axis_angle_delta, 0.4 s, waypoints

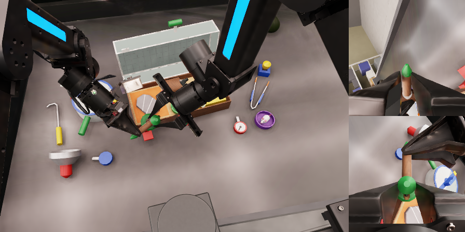R 326 15 162, 5 74 -67, 75 41 52, 22. L 306 66 166, -57 -56 -60, 53 31 -79, 13. Camera 32 38 713, 47 -11 -88, -24 -97 0

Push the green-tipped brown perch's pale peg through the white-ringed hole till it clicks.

right rotation: -0.87 0.48 -0.12 0.4; gripper: 0.0
left position: 0.0 0.1 0.0; rotation: 0.34 -0.45 -0.83 0.5; gripper: 3.0
